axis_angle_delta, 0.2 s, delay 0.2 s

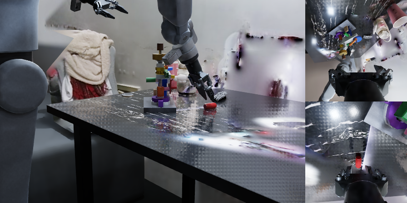R 662 -180 40, 49 -11 -87, 20 98 -1, 45. L 506 166 349, 44 -77 -47, 90 37 23, 97. Camera -278 -1018 304, 61 76 -22, 78 -62 0

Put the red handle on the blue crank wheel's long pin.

right position: 1.1 -0.3 -1.6; rotation: -0.75 -0.50 0.43 0.3; gripper: 4.6
left position: 0.0 0.0 0.0; gripper: 9.8
